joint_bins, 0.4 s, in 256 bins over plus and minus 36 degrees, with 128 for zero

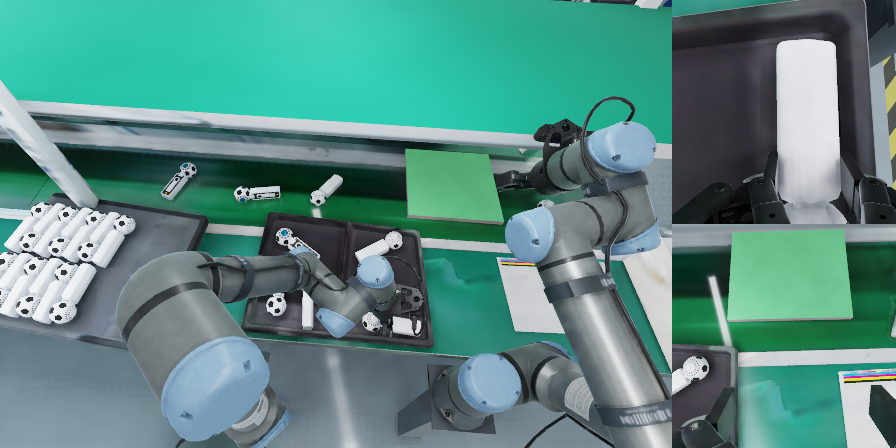R joints -72 -55 -111 -76 82 15, 382 -363 418, 48 1 -88, -1 -100 -1, 87. L joints -133 -92 -137 -32 79 49, 172 -112 54, -2 -25 -97, -100 8 0, 42. Camera -181 36 1039, 57 2 -82, 7 -100 2

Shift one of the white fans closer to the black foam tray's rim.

128 128 128 128 128 128 254 128 127 127 130 128 128 6
